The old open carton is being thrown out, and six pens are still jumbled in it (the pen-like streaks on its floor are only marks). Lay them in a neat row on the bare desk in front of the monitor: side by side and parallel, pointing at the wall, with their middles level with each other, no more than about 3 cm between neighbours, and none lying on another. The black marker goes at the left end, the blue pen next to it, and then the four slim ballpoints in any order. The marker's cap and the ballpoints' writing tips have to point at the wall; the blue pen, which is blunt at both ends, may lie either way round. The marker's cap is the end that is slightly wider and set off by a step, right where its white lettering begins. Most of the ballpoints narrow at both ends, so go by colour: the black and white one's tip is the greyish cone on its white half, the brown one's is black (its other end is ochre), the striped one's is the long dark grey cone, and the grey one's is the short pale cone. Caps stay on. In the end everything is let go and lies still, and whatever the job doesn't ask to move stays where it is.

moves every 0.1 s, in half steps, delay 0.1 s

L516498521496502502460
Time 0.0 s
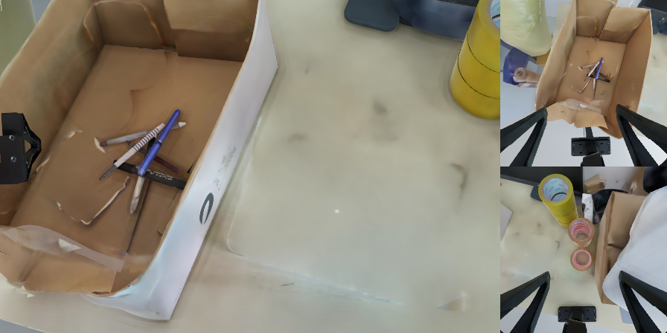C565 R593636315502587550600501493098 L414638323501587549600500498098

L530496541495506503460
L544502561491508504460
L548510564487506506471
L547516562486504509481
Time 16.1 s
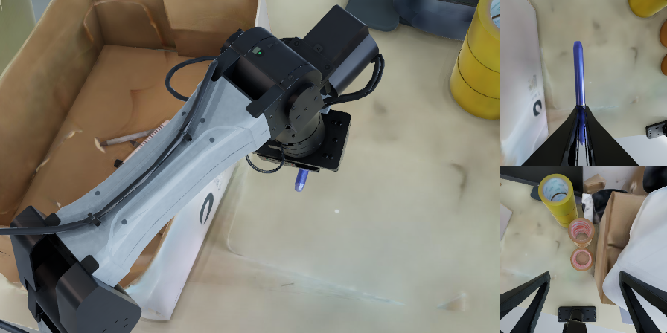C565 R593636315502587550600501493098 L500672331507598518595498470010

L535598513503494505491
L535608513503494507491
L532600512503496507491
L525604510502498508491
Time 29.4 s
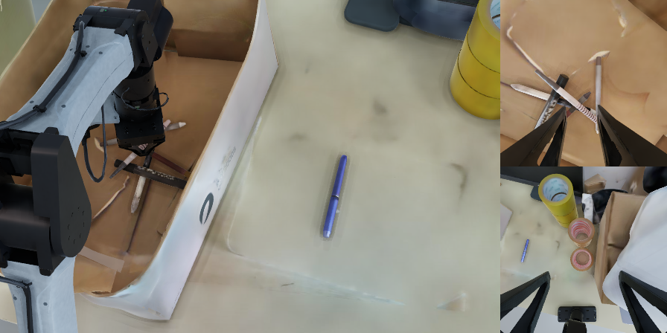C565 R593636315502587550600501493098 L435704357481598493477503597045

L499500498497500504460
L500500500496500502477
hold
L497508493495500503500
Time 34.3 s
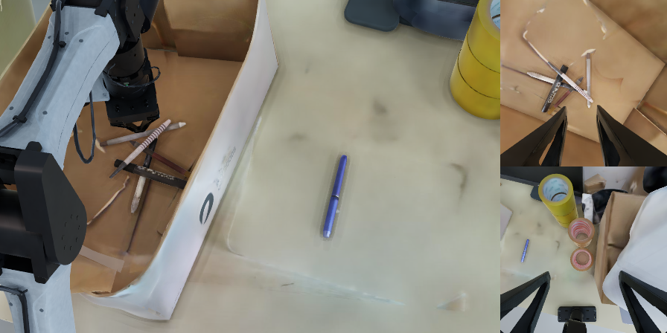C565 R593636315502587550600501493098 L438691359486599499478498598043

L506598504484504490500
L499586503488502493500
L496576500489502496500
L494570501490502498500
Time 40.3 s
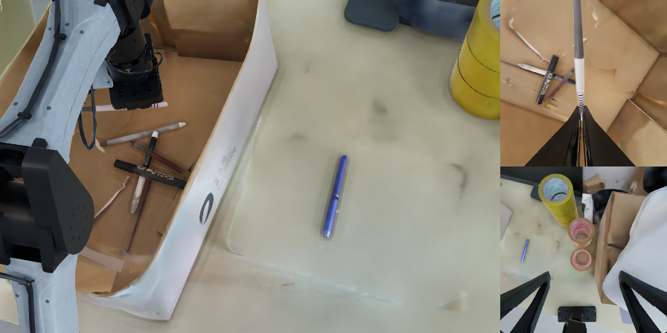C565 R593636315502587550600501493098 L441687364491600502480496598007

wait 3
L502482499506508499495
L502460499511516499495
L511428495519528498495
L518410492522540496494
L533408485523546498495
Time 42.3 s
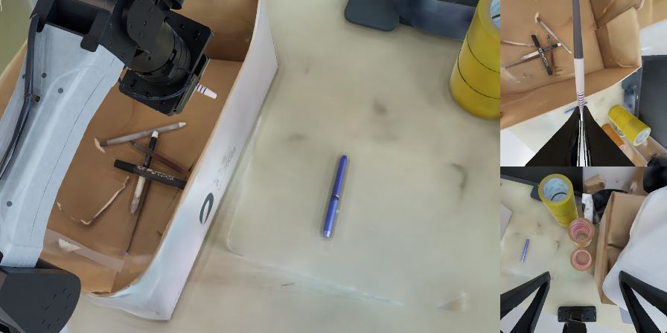C565 R593636315502587550600501493098 L467653348508595529551471581007

L575506472502544499495
L564508481502538499495
L573514477500542500495
L579520474500544500495
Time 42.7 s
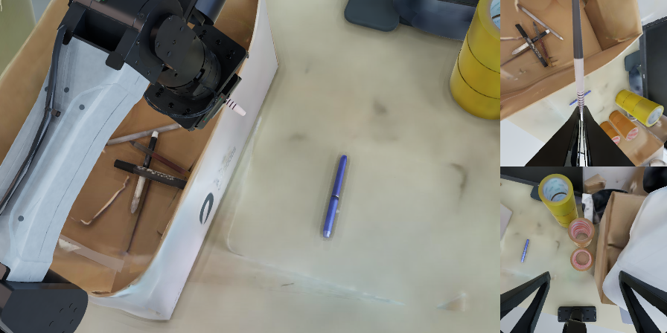C565 R593636315502587550600501493098 L476652343513595527566471570007

L565520483500536500495
L574530479496542502495
L577542480495544504495
L567542488495536504495
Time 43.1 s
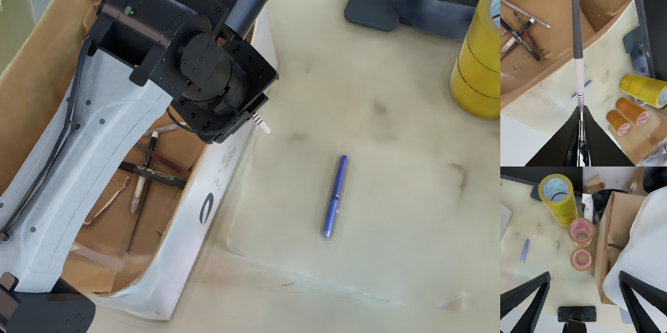C565 R593636315502587550600501493098 L484653337517596525577472557007

L575556485494540505495
L579564485492544506495
L566558491494536505495
L571570487490540507495
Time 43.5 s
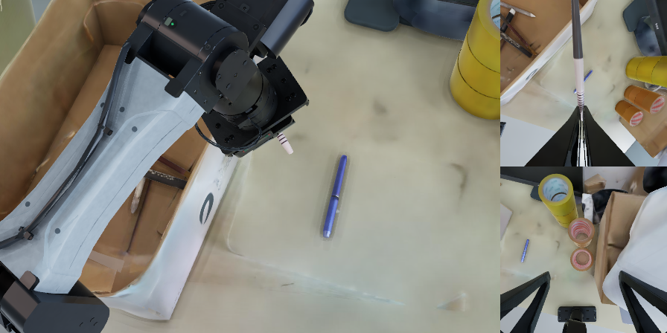C565 R593636315502587550600501493098 L491657333517597519587476543007

L571576487490544507495
L563566493492538506495
L565576492491540504495
L567582493491542504495
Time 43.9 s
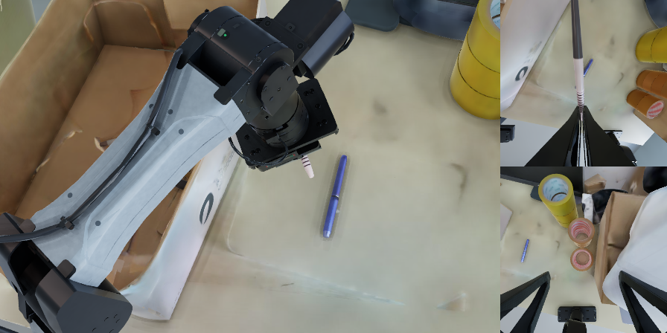C565 R593636315502587550600501493098 L498664329515598511595482528007

L564580494493538503495
L565596492489542505495
L565604494489544505495
L558600497489540505495
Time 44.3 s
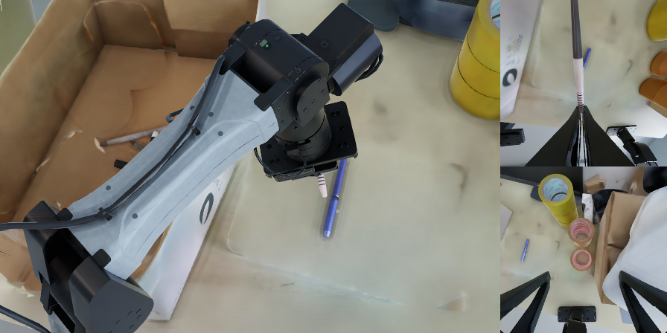C565 R593636315502587550600501493098 L503672326512599504599488512006

L556610496489540505495
L553612495488542503495
L549608497489540501495
L540620495486542504495
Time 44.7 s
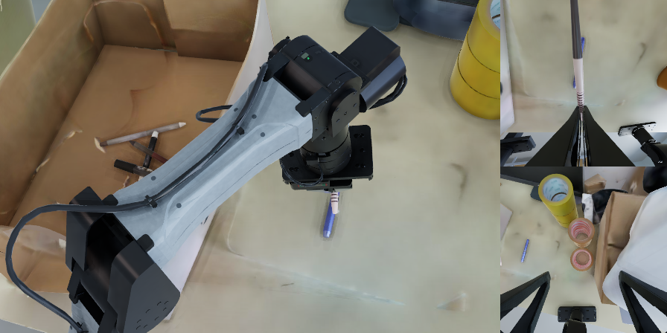C565 R593636315502587550600501493098 L507683325508600497600492495006

L532628494484542508495
L528624494484538508495
L524618495488528503495
L524602500495518498495
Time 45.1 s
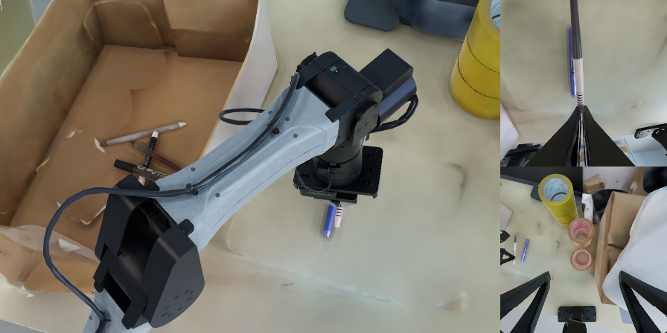C565 R593636315502587550600501493098 L509695325502600490598496479007

L522588501497512495495
L523580507502506495494
L522572510504502494494
L522562510504500494494
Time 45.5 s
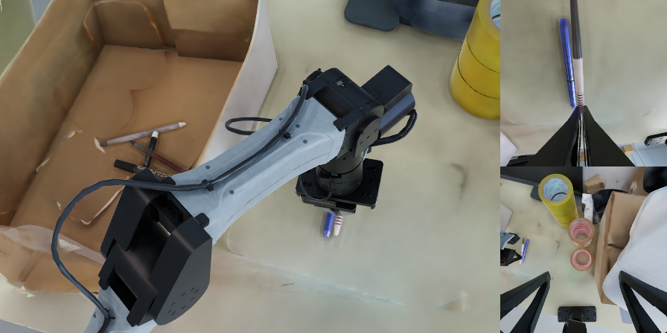C565 R593636315502587550600501493098 L509703325501599490597496475007

L519558507
L518552505
L514554502
L513548500
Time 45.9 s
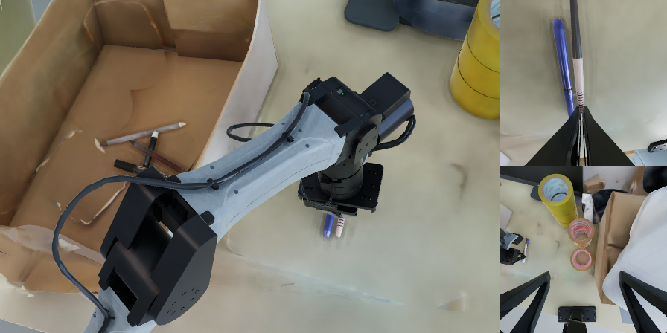C565 R593636315502587550600501493098 L510707326503600491597495475007

L512544501
L512540501
L508532498
L505526496496502502494
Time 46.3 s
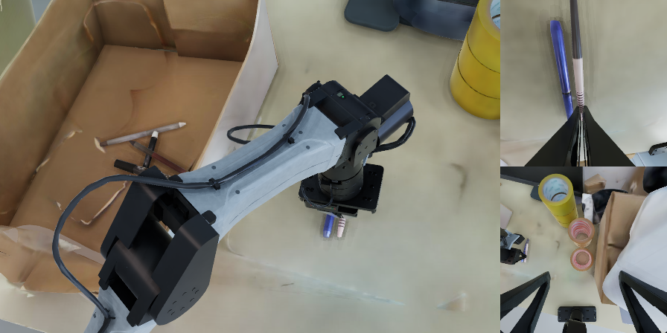C565 R593636315502587550600501493098 L511708326503600492597495475007

L504526494
L504528494
L504528494
L505528496
L505526496
L504528494
L504528494
L504528494
L504528494
L504528494
L504526494
L505526496
L505526496
L505524496
L505520496
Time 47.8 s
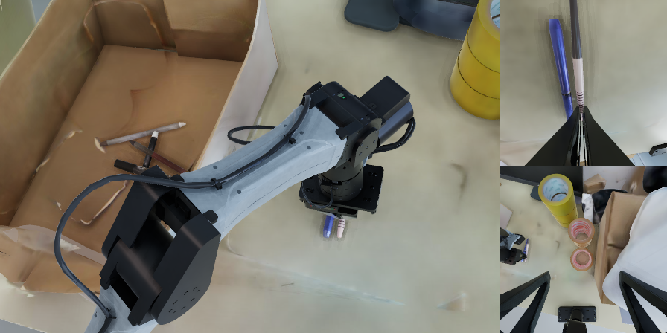C565 R593636315502587550600501493098 L510709326503600491597495475007

L505520496
L505520496
L505520496
L505520496
L505520496
L505520496
L505520496
L505520496
L505518496
L504514498
L504512498
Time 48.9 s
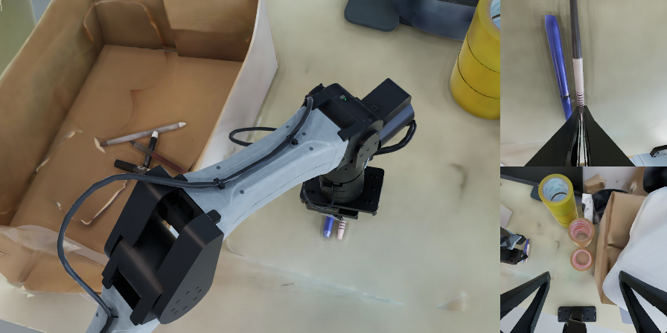C565 R593636315502587550600501493098 L511710326503600491597495475007

L504512498
L504512498
L504512498
L504512498
L504512498
L501510497
L501510497
L501510497
L501510497
L501510497498500501514
L501510497498500501510
L500508496498500501508
L500500500
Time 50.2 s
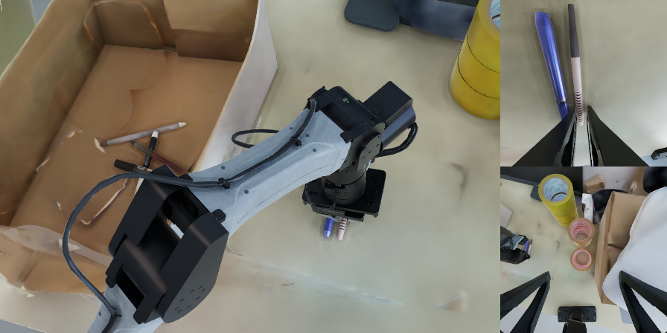C565 R593636315502587550600501493098 L511712326503600490597495474017

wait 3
L500484500
L500456500
L500440500
L500442500
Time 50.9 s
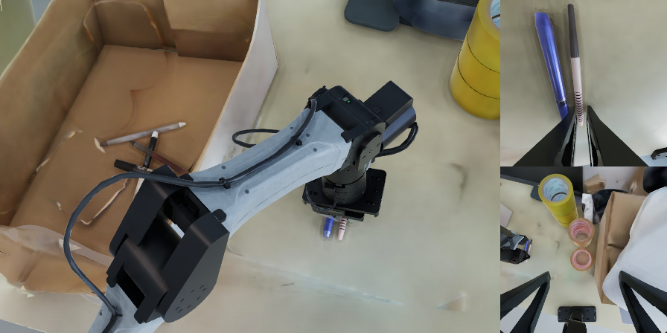C565 R593636315502587550600501493098 L512712326503599490597495474017

L495446498
L489458496
L489462496
L492462497
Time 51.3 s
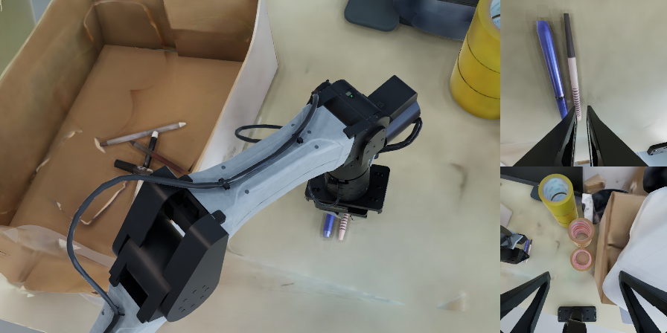C565 R593636315502587550600501493098 L512710326503599490596495474017

L493462499
L493462499
L493462499
L493462499
L493462499
L493462499
L495464503
L497468504
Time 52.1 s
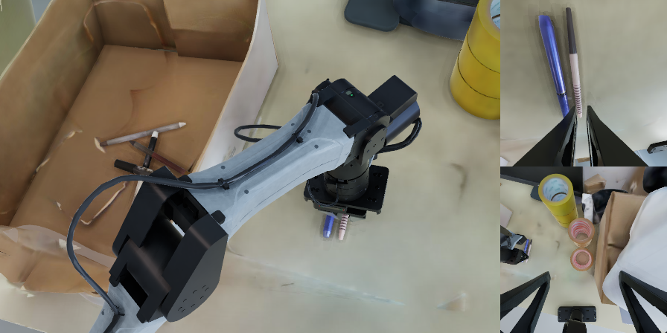C565 R593636315502587550600501493098 L512709325502599489596496474017

L497470504
L498472505
L500472504
L500472504
L500472504
L500472504
L500472504
L500472504
L501472506505500496500
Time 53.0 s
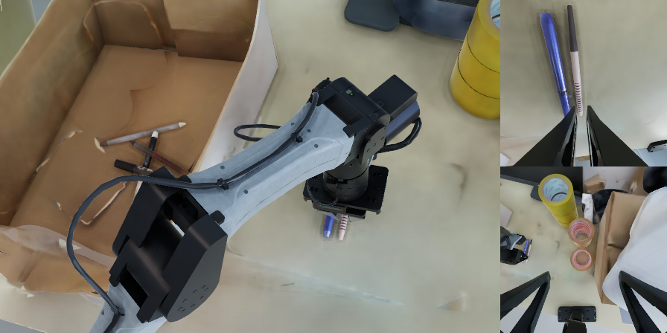C565 R593636315502587550600501493098 L511708325501599488597496474017

L501474506505500496500
L501476506505500496500
L501476506
L501476506
L501476506
L501476506505500496500
L501476506505500496500
L501478506
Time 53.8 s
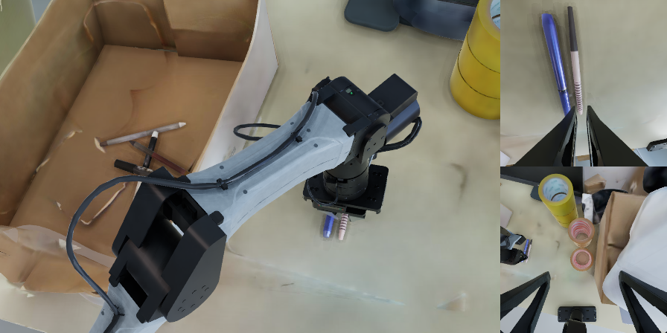C565 R593636315502587550600501493098 L511708325501599488597496474017

L500480504
L500482504
L502484504
L499488503
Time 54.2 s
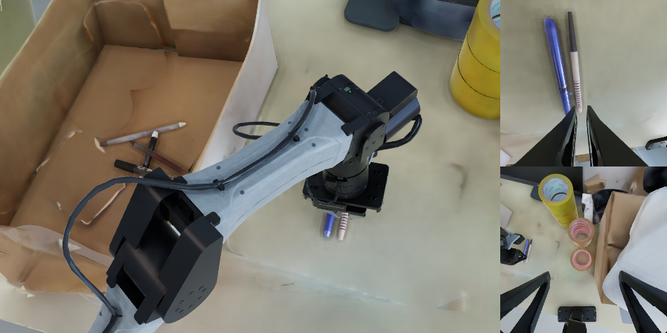C565 R593636315502587550600501493098 L512706325502599489596495474017

L499492503
L499492503
L499492503
L499492503
L499492503
L501492502
L501496502
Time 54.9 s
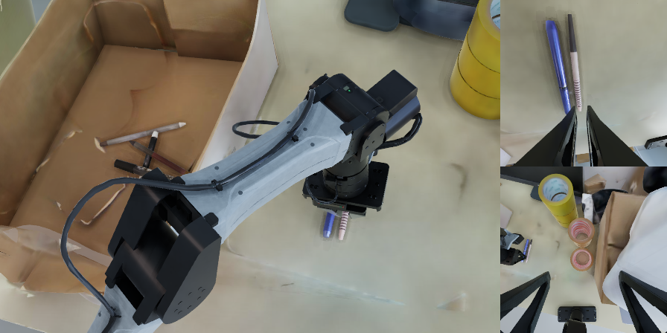C565 R593636315502587550600501493098 L512705325503599490596495474017

hold
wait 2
L498474501503500496509
L501446502507500492509
L497402504513486490505
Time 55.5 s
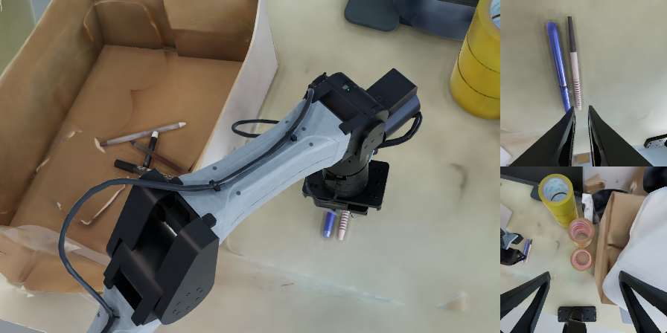C565 R593636315502587550600501493098 L512704325503599490596494474023

L494370505516474486500
L480358509516460486500
L465364510515450489500
L445384515512444492500
